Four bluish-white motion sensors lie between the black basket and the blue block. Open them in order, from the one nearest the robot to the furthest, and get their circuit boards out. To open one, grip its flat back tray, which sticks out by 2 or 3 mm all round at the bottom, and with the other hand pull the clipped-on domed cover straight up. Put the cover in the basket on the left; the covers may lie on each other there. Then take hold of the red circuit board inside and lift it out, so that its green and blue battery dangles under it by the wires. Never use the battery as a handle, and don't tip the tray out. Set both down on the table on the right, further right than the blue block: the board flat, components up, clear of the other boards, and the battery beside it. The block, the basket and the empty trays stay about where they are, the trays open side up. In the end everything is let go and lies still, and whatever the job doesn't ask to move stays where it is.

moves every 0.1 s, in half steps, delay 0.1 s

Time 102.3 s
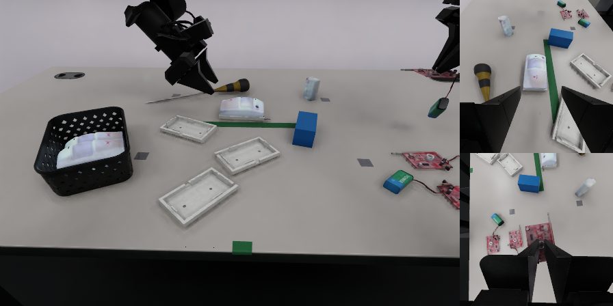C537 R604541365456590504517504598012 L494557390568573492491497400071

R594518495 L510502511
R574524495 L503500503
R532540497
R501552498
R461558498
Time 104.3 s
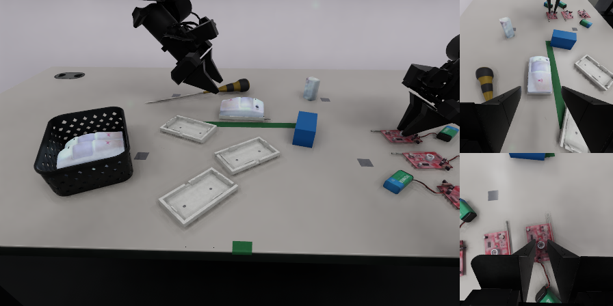C537 R593572362456590504516504599023 L495557391568572491490497401071

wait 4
R500484500
R503468499
R489454504500500500540
R476448509500500500540
R439442524501498503538
R412438531501498503519
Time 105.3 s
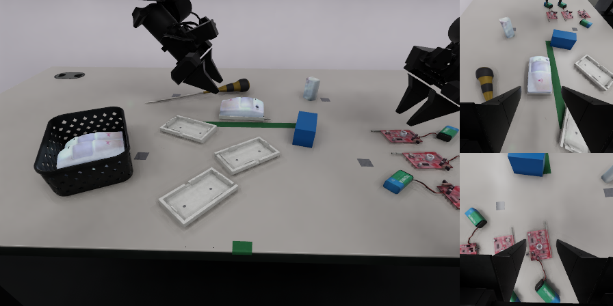C537 R588561364456590504516504599066 L495557391568572491490497401071

R387454538501498503507
R379474541500498504500
R372492543
R373498545500498504500
R373502547
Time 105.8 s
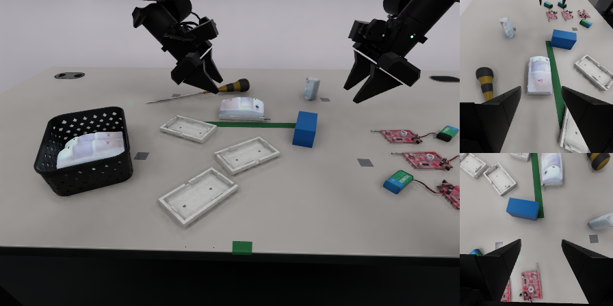C537 R558555374455589503514504599073 L495557391568572491490497401071

R373504547501498503500
R381504542501496503500
R389502539500498504500
R411502533
R427502527501498503500
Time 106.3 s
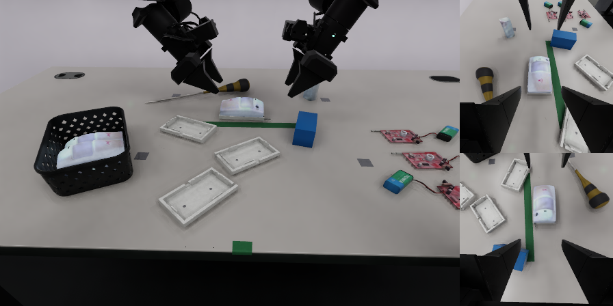C537 R529557384453588502513504599073 L495557391568572491490497401071

R453502517
R472500510
R487502505
R497502503
hold
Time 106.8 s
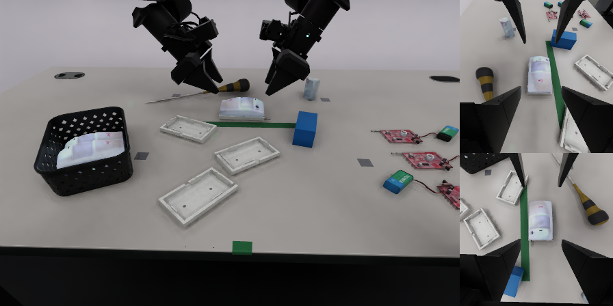C537 R523557387452588502511504599073 L495557391568572491490497401071

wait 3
R496518500502500501500 L512512498
R490534502505500504500 L523524497503500497500
R481550503505500504500 L535540494
R474556504505500504500 L539546495502500496500
R472554505 L539544495
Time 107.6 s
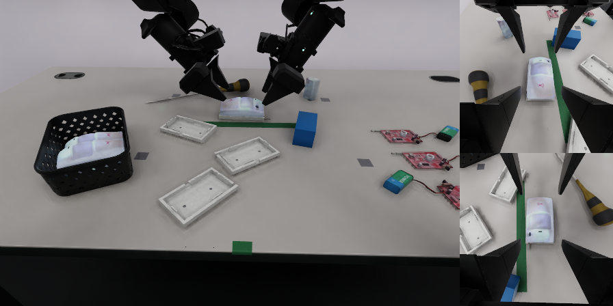C537 R520566387450587505511501599073 L501563391570571492490499401071

R472548505 L537542496
R479532504 L526528496
R488520503 L516518498
R495508502501500498477 L506508501500500500475
R497502501500500500477 L502506501500500500475
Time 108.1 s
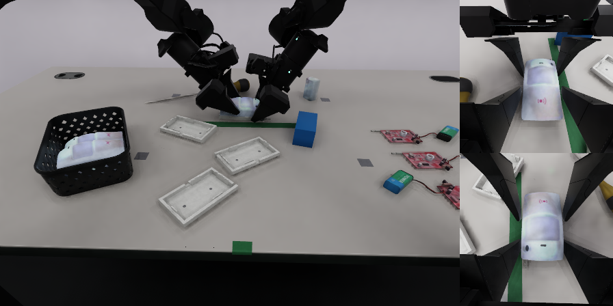C537 R516574388450587505511500599065 L507570390570571492489499401062

R497498501500500500486 L500502500500500500484
R499500502500500500486 L500500500500500500487
R499498502502500501486 L500502500500500500487
L500502500500500500487
hold
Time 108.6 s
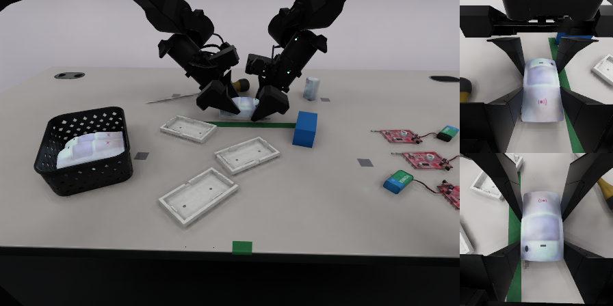C537 R515574388450587505511500599065 L507570390570571492489500401060

hold
L500490500
L500480500
L496470500
L495458502
R504502502500500500514 L477446503500496500490
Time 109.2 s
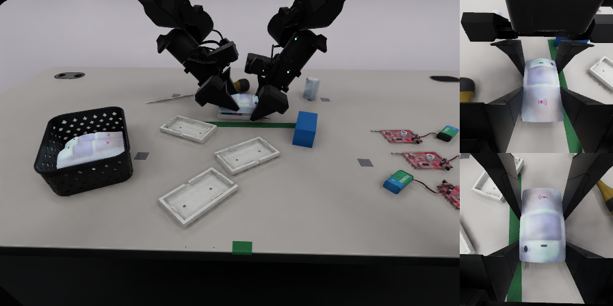C537 R515574388450587505511500599065 L507565390570571492490499401060

R500500500500500500509 L459442504498492504490
R498488499498502499506 L427448488498486505490
R498476499499506497500 L406454470499484506490
R496464500500510496460 L386476446499480508490
R495462498500514496460 L378490434499476508490
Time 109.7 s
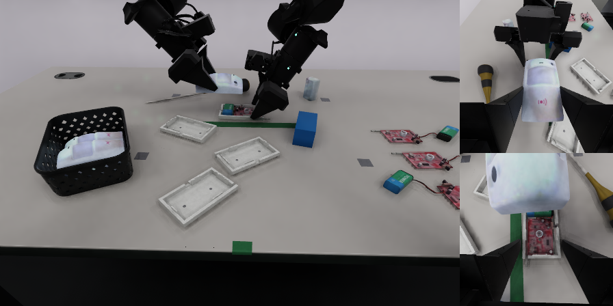C537 R515570388452587507515500599061 L488553384567574499501498400060

R495476496498518495461 L374500428496474509490
R495490496499520493481 L374498428496474509490
R497500497498516495492 L374496428499476508490
R498500499498510495500 L374498428499476508490
L380496430499476508490
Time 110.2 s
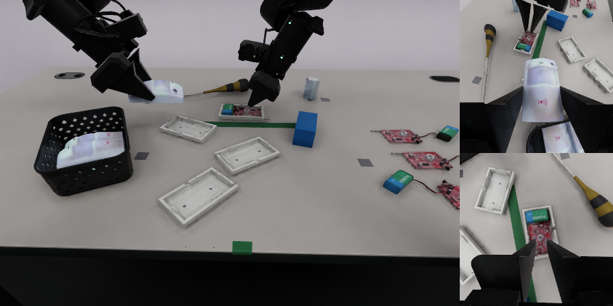C537 R514567387458590512528500596022 L456552366561579512523497403060

L385498433499478508490
L404498445499482508490
L422498455498486505490
L452498470498490504490
L469500480499494502490
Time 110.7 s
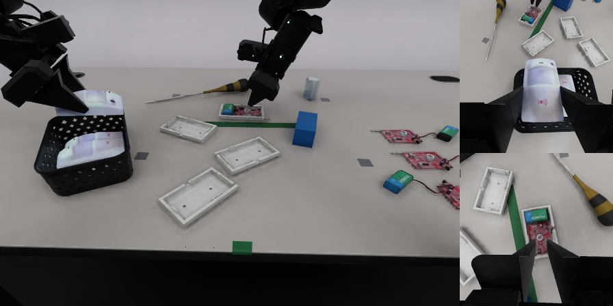C537 R514567387458590512528500596022 L434551353554582519538497407060

L489500491
L495500498
hold
hold
hold
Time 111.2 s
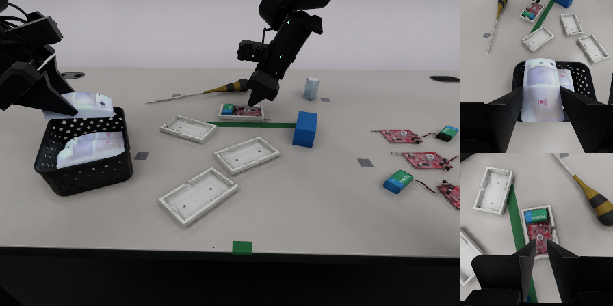C537 R514567387458590512528500596022 L433551352553582520538497408060

R496508498 L499516502
R491516500502498501500 L497532503
R488524502 L497550501
R488526502 L499558502500502500490
R488518502 L500546500
R493512501 L500528500
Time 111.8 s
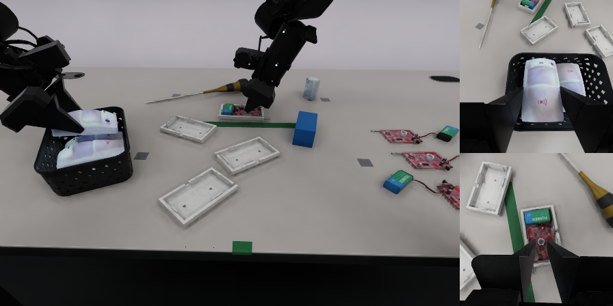C537 R511571387458590512527500596022 L432561352553582519538497407060

R497506501500500500478 L500512500500500500514
R498504499500500500478 L500504500500500500508
R498502499500500500489 L502500501500500500505
R501502498498500499489
R501502498498500499489
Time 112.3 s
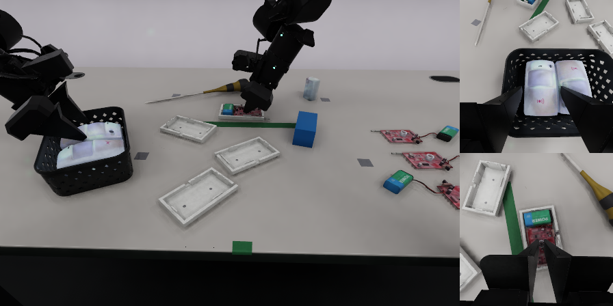C537 R511572388458590512527500596012 L433563352553582519537498407068

hold
hold
R500492500 L498486499
R501482498 L498472499
R498466499 L496452498
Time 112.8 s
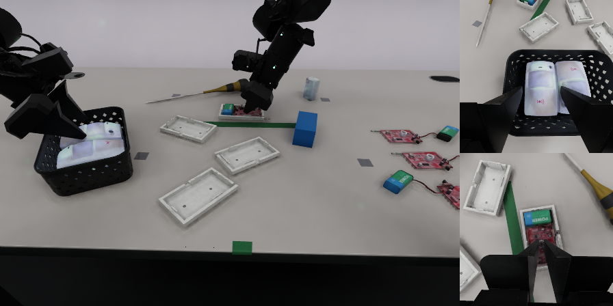C537 R511571387458590511527500596012 L432560352553582519538497408068

R495456502 L499438497
R483440504 L515446500503500493500
R474430504 L533462504506500487500
R478424501 L534480502505500489500
R488428497 L525490502503500493500
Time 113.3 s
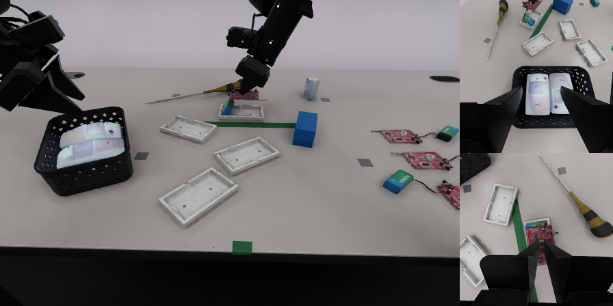C537 R507557388458590511527500596012 L437549353558579522538497407068

R496430494 L511496500
R497428492 L504498500
R499444493
R500460496
R501480498
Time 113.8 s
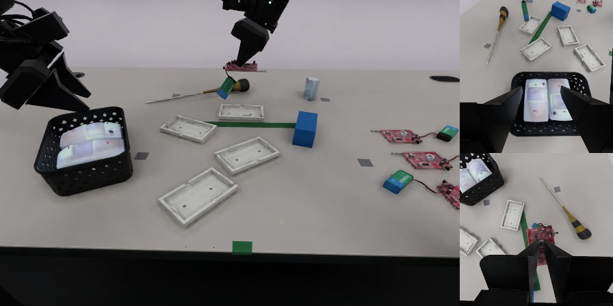C537 R506542387458590511527500596012 L438549353559578522538498407068

R500492500
hold
hold
hold
hold
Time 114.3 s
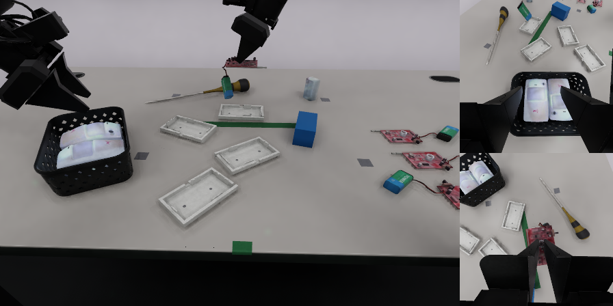C537 R506542387458590512527500596012 L438549353559578522538498407068

hold
hold
hold
R512494498
R523492497
